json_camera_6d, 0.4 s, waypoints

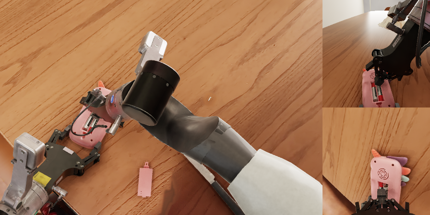R -127 10 867, -44 12 89, 79 53 31, 0. L -158 66 871, 47 -58 66, 86 46 -20, 63. Camera 844, 0 -40 -92
{"right": {"position": [-0.127, 0.010, 0.867], "rotation": [0.438, -0.839, 0.323, 0.786, 0.532, 0.314], "gripper": 0.000}, "left": {"position": [-0.158, 0.066, 0.871], "rotation": [0.187, -0.669, -0.719, 0.865, 0.460, -0.203], "gripper": 0.063}}

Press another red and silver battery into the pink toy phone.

{"right": {"position": [-0.127, 0.015, 0.878], "rotation": [0.436, -0.839, 0.326, 0.785, 0.531, 0.317], "gripper": 0.000}, "left": {"position": [-0.158, 0.066, 0.871], "rotation": [0.185, -0.666, -0.723, 0.865, 0.459, -0.202], "gripper": 0.053}}
